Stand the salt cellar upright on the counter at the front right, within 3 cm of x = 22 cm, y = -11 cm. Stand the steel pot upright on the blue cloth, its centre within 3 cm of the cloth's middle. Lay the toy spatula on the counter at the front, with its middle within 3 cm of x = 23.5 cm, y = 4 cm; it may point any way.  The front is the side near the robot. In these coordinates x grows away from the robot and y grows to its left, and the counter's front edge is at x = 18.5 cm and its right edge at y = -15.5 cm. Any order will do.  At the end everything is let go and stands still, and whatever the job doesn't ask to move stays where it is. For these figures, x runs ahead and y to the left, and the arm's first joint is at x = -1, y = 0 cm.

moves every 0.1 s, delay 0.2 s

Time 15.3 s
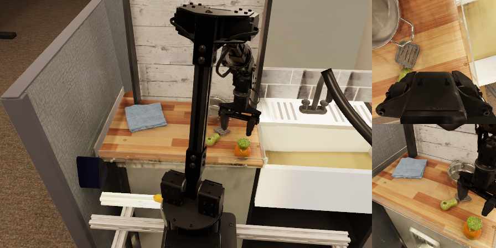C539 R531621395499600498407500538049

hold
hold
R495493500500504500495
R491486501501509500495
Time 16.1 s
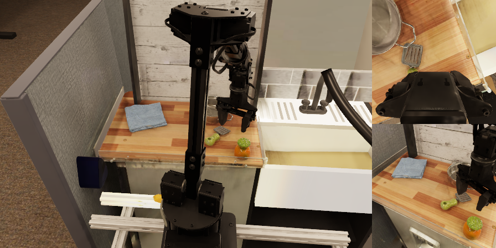C539 R527616396500600500415500553045

R482508498499506501500
R483509498499504501500
R488510498499504500500
R491510498499503500500
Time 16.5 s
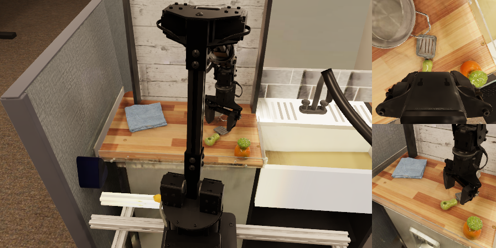C539 R520617396500600499419501559045

R492509497498503501500
R493509497498502501500
R494509497499502500500
R497504499
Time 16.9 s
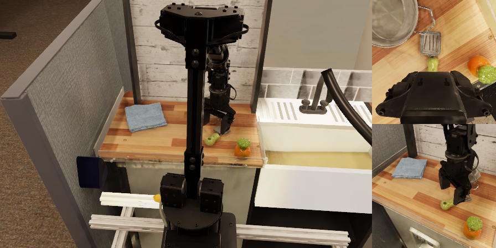C539 R518620396500600499422501563045

R500500500500501500500
hold
hold
hold
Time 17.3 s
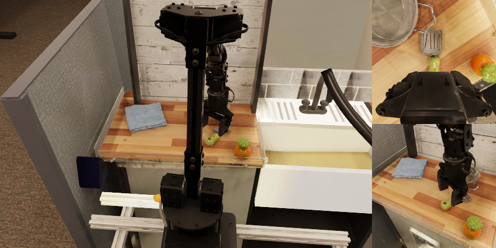C539 R517620395500600499423501564045

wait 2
R500508500
R500516499
R500522499
R500523497
R500518498
R499513498
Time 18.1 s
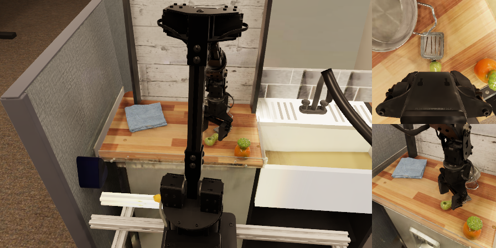C539 R517627396500600500423500564045

R499507499500500501464
R500504498499500501463
R500502498499500500477
R500502499500500500488
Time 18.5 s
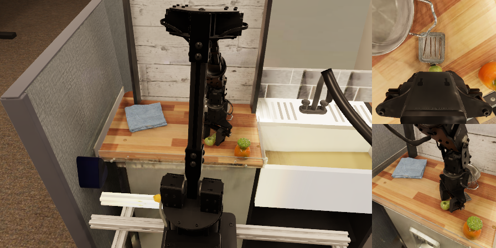C539 R517629396500600499423500564021

R499501499500500500488
R499502499499500500488
R498495496
R497489493
R494485490
R492480490
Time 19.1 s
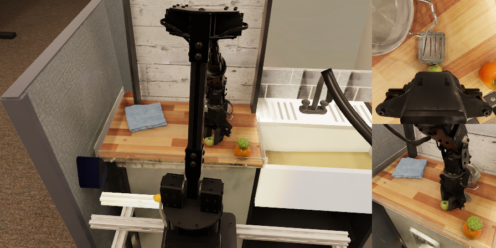C539 R517629395500600499424501564021

R489482490
R487485491500497500490
R493491495500498500490
R500497500
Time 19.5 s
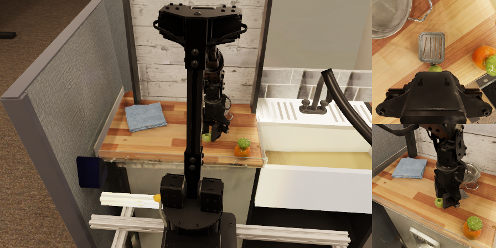C539 R514622391500600499424501565021

hold
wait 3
R492500498500492500490
R484499496500484500490
R476499495501479500490
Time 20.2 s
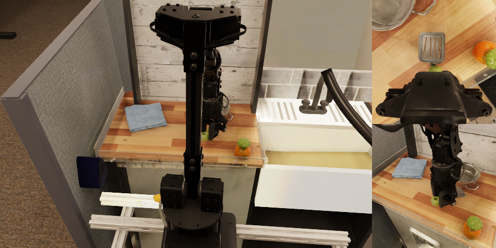C539 R513621391500600499422500563021

R471500494501477500490
R470504493500477500490
R472507494500479500490
R482505497501487500490
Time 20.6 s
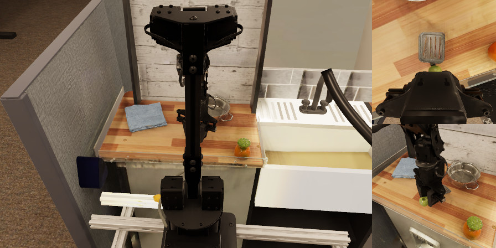C539 R504622388500600497407501538021

R490509498501490500490
R495513499500491500490
R496514498499493500490
R497509498499495500490
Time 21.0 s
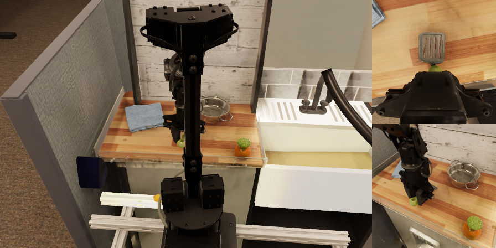C539 R499624388500600500403500523021

R497508498499497500490
R497508497
R497509496
R497508496499498500490
